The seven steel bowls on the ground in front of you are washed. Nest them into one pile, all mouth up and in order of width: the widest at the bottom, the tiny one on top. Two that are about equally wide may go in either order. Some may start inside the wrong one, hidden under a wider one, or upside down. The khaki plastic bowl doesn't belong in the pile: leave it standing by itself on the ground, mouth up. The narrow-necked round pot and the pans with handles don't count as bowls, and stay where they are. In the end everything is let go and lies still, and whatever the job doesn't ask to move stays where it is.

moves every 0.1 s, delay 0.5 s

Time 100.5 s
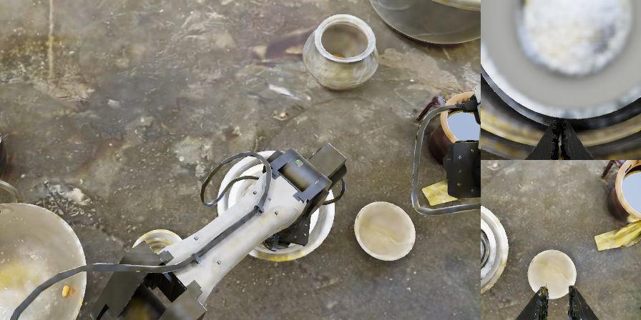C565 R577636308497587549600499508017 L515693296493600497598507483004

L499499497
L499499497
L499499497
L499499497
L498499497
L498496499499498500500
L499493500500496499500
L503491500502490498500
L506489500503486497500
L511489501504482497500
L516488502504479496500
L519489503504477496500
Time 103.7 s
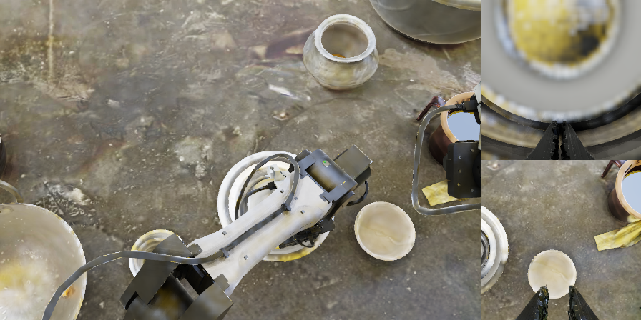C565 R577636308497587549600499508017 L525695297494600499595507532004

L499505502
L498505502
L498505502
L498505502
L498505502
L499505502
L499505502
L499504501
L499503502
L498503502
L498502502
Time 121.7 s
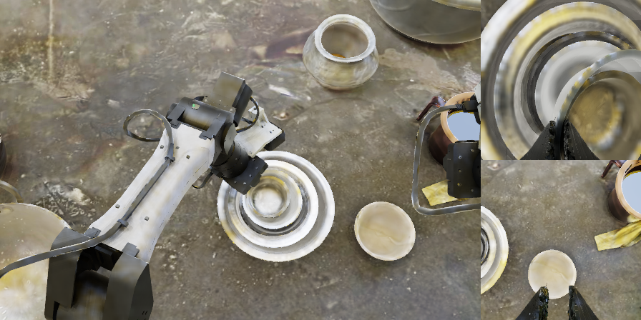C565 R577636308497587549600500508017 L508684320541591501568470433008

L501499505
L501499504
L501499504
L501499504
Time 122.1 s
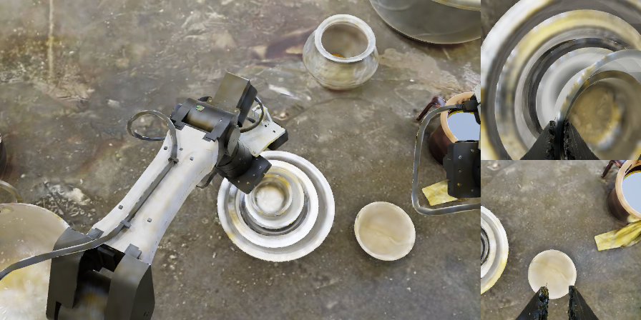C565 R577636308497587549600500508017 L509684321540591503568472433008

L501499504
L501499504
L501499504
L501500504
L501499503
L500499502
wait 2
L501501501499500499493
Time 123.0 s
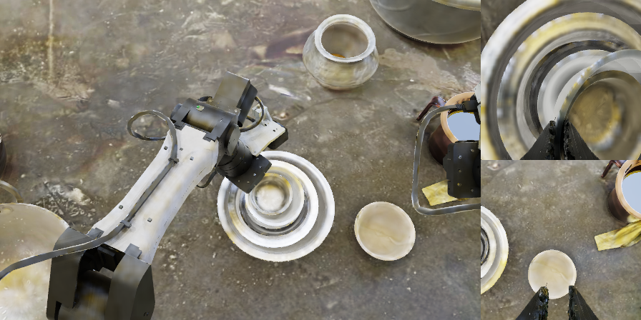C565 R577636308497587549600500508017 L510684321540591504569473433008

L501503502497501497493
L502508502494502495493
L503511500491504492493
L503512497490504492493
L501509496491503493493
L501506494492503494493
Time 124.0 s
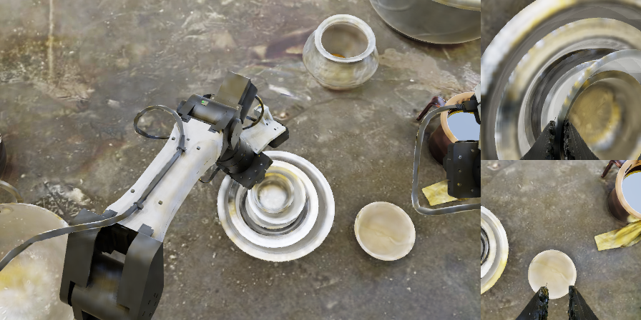C565 R577636308497587549600500508017 L511690324543590498567467433008

L499504494494501497493
L498504494494501498493
L498503494495501498493
L498503494495501498493
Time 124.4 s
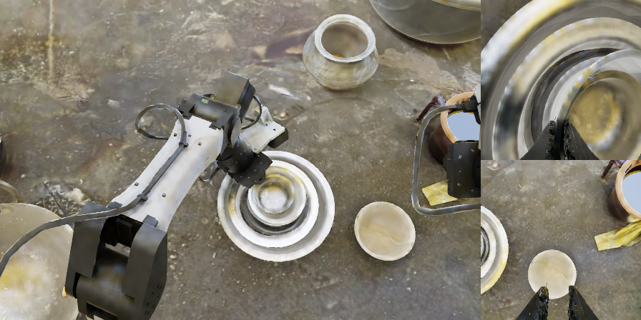C565 R577636308497587549600500508017 L512691324545589495565464433008

L497503494496501498493
L497503494496501498493
L497503494496501498493
L497503493495501498493
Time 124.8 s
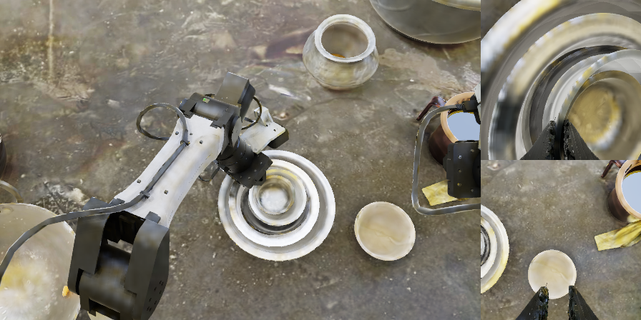C565 R577636308497587549600500508017 L512692324545589494565462434008

L497503493495501498493
L497502494496501498493
L498502494496501499493
L498502494496501499493
L498502494496500499493
L498502494496500499493
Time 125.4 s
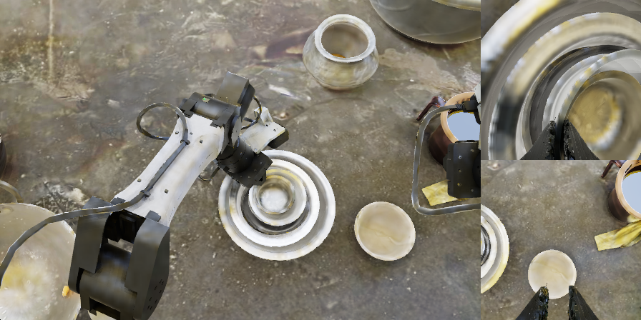C565 R577636308497587549600500508017 L512693324546589493565462434008

L498501494496500499493
L498502494496500499514
L498502494496500499513
L498502494496500499510
L498502494496500499500
L498502494496501499500
L498502494496500499500
L494496495498500499500
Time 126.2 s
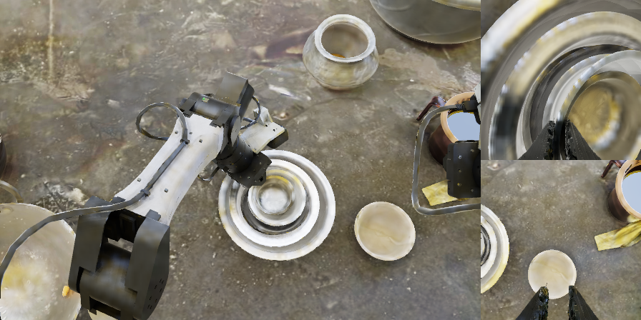C565 R577636308497587549600500508017 L512693324546589493564461434014

L492490496500499499500
L485479497503497499500
L480468497506496498500
L474458493508494498500
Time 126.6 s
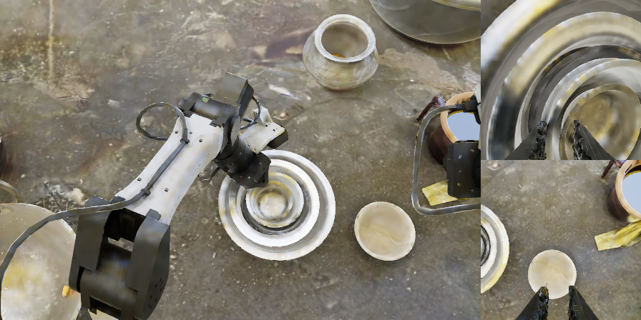C565 R577636308497587549600500508017 L512693324547588492564460434020

L471451491510492499500
L468453487509490501500
L465460484507488503500
L461468481504486506500
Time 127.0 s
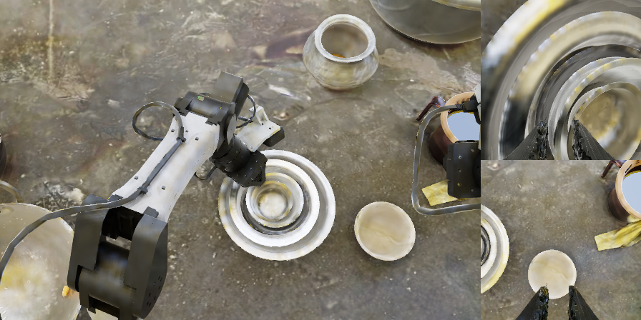C565 R577636308497587549600500508017 L510693325547588493565460436020

L458473480503484508500
L457474479502484509500
L456474478503483509500
L455474478503483509500
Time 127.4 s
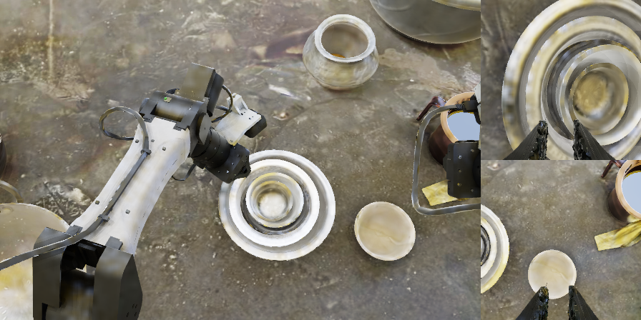C565 R577636308497587549600500508017 L502680324550586505569464437020

L455475477502483509500
L456476477502483509500
L456477477502483509500
L456477476502483510500
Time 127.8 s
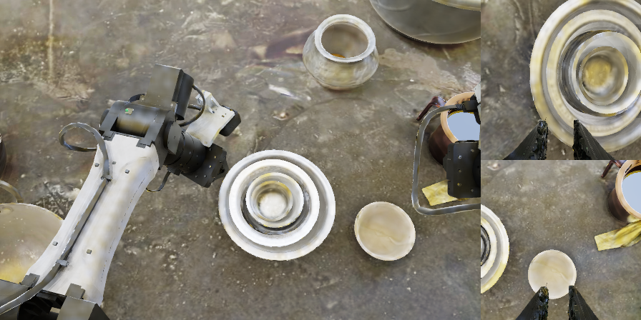C565 R577636308497587549600500508017 L492671321546587516578469446020

L456477475502483510500
L456476475503483510500
L456474476503483509500
L457472477504483509500
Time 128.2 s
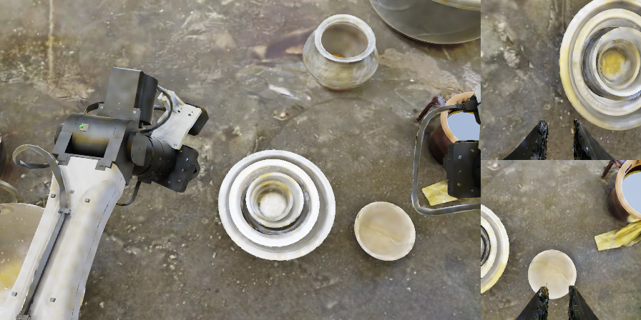C565 R577636308497587549600500508017 L480663317539589525587474457020

L459471479505484509500
L462471479505485509500
L464472479504486509500
L466474480504486508500
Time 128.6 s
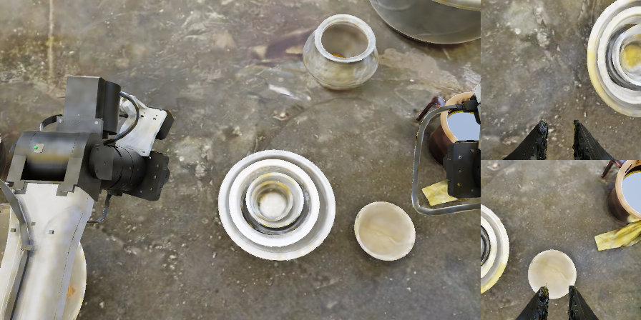C565 R577636308497587549600500508017 L468657312529590532594480471020

L468476481504487508500
L472478481504488508500
L474478482504489508500
L477480483504490507500
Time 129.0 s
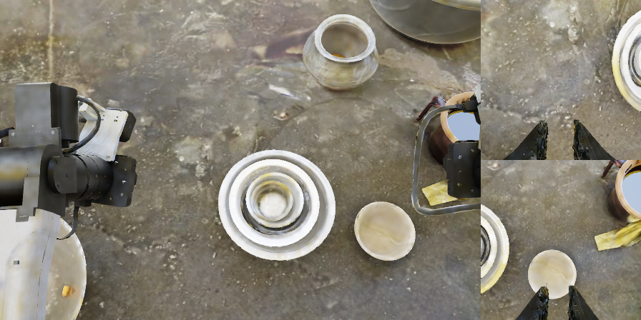C565 R577636308497587549600500508017 L457651308520591538598485484020

L478481484504491507500
L482483484503492506500
L484483485504493506500
L487485486504494506500
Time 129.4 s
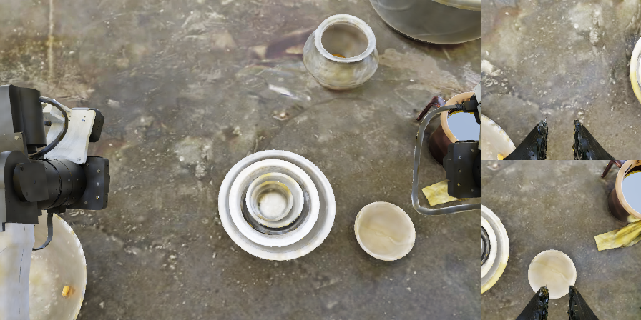C565 R577636308497587549600500508017 L449646305512590541599489494020

L489487487504495506500
L491487489503496506500
L492488490503497506500
L492489490503497506500
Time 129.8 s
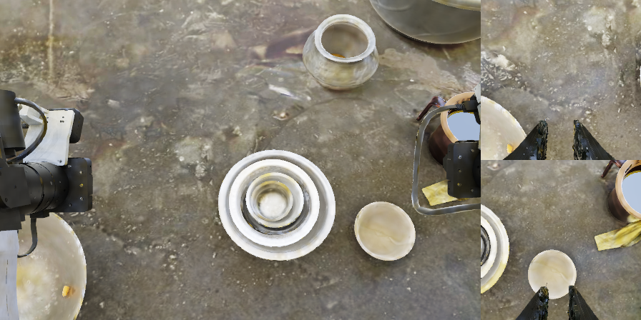C565 R577636308497587549600500508017 L444643303508590543600491501020

L492491491503497506500
L493491491503497505500
L493491491503497505500
L493491491503497505500
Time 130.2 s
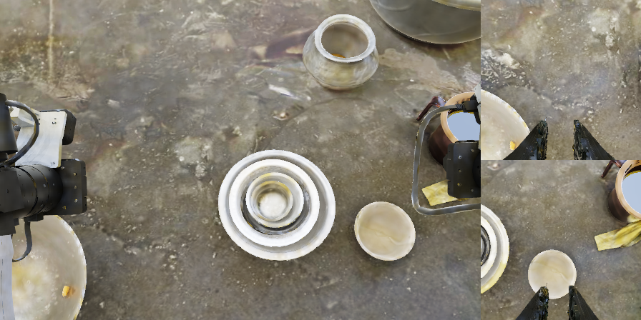C565 R577636308497587549600500508017 L443642302506590544600492503020

L493491491503497505500
L493491491503497505500
L494492492502497505500
L495494493501498504500
L495495494501498504500
L496494494502498503500
L496494495502498503500
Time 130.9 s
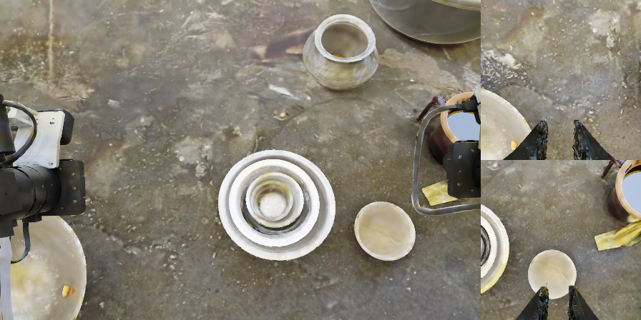C565 R577636308497587549600500508017 L443641302505589544600492503020

L496494495502498503500
L496494495502498504500
L496494495502498504500
L496494495502498504500
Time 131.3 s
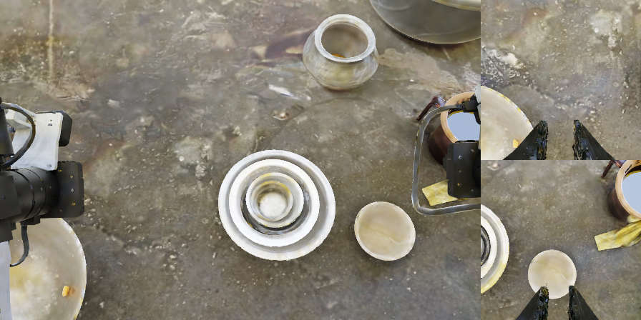C565 R577636308497587549600500508017 L442641301504589545600493504020

L496494495502498503500
L496494495502498503500
L497495495502499503500
L497496496
L497496497
L498497497
L498497497
L498497497
L498497497
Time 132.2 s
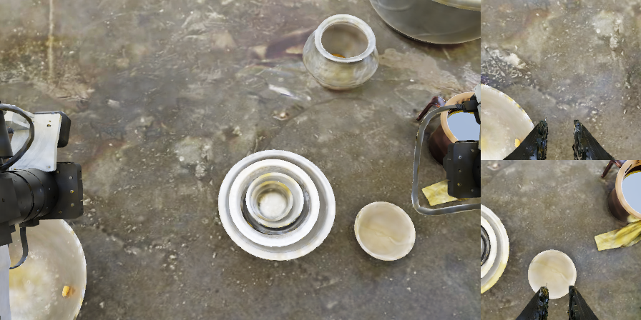C565 R577636308497587549600500508017 L442640301503589545600494504020

L498497497
L498497497
L499499498
hold
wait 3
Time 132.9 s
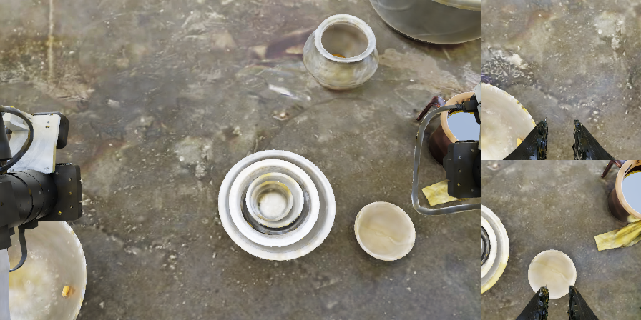C565 R577636308497587549600500508017 L441640300502589546600495505020

hold
hold
hold
hold
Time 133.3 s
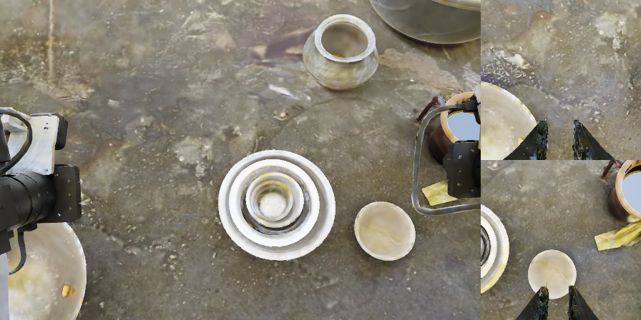C565 R577636308497587549600500508017 L441639300501588547600496505020

hold
hold
hold
hold
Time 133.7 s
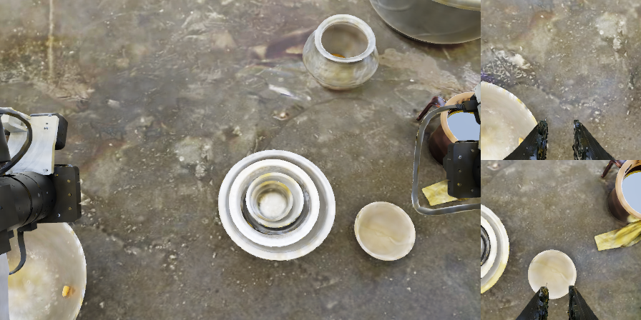C565 R577636308497587549600500508017 L441639300501588547600496505020

hold
hold
hold
hold
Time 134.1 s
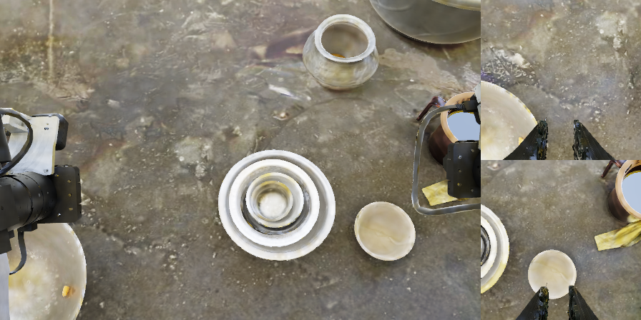C565 R577636308497587549600500508017 L441639300501589546600496505020

done
